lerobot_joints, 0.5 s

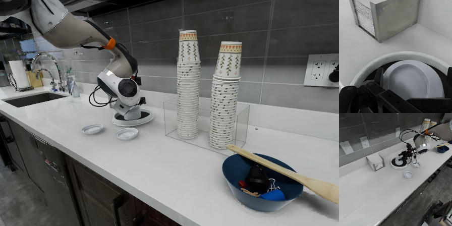R joints 11 35 -7 -103 109 138 46, 750 166 85, 59 68 -44, 75 -66 -1, 88. Camera 130 -571 358, 75 57 -34, 59 -80 -5
{"j1.pos": 10.8, "j2.pos": 34.9, "j3.pos": -7.2, "j4.pos": -103.4, "j5.pos": 109.3, "j6.pos": 137.8, "j7.pos": 46.0, "grip.pos": 100}

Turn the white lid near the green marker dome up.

{"j1.pos": 8.9, "j2.pos": 25.4, "j3.pos": -9.0, "j4.pos": -111.2, "j5.pos": 101.1, "j6.pos": 133.6, "j7.pos": 49.3, "grip.pos": 100}
